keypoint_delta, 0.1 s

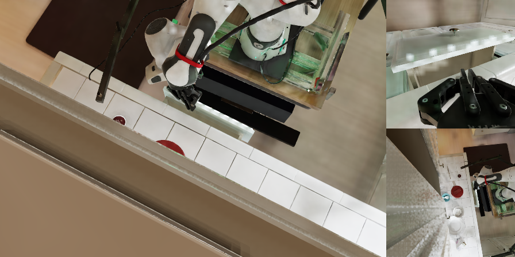R -8 1525 422, 28 86 -43, 78 -46 -42, 12. Camera 1516, 0 98 22, 100 0 0

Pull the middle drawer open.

R497535494497504505505501502
